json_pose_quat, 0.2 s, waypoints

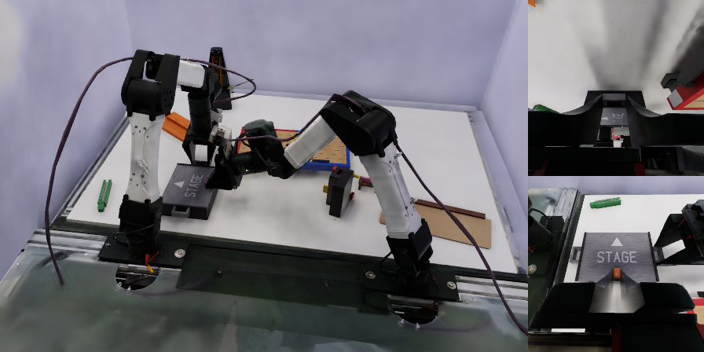R 215 195 58, 1 94 -33, 100 -1 0, 12. L 323 247 37, -1 -1 -100, -1 -100 1, 42. Camera -714 -79 863, 77 11 -63, 14 -99 0
{"right": {"position": [0.215, 0.195, 0.058], "rotation": [0.407, -0.579, -0.574, -0.413], "gripper": 0.012}, "left": {"position": [0.323, 0.247, 0.037], "rotation": [0.005, 1.000, -0.006, -0.003], "gripper": 0.042}}

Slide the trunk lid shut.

{"right": {"position": [0.216, 0.191, 0.056], "rotation": [0.405, -0.583, -0.575, -0.407], "gripper": 0.000}, "left": {"position": [0.323, 0.251, 0.037], "rotation": [-0.002, 1.000, -0.007, -0.004], "gripper": 0.032}}
